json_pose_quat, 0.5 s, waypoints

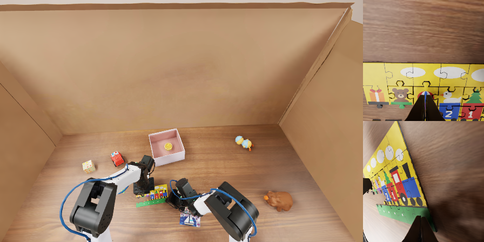R 258 32 14, 26 68 -68, -27 -63 -73, 2. L 304 142 23, 0 0 -100, 13 -99 0, 3. Camera -47 -32 909, 70 -3 -72, -6 -100 -1
{"right": {"position": [0.258, 0.032, 0.014], "rotation": [0.393, -0.900, 0.179, -0.068], "gripper": 0.002}, "left": {"position": [0.304, 0.142, 0.023], "rotation": [0.000, 0.998, 0.064, 0.002], "gripper": 0.003}}

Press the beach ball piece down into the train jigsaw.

{"right": {"position": [0.257, 0.031, 0.011], "rotation": [0.384, -0.902, 0.184, -0.068], "gripper": 0.003}, "left": {"position": [0.298, 0.143, 0.007], "rotation": [-0.009, 0.998, 0.060, -0.024], "gripper": 0.002}}
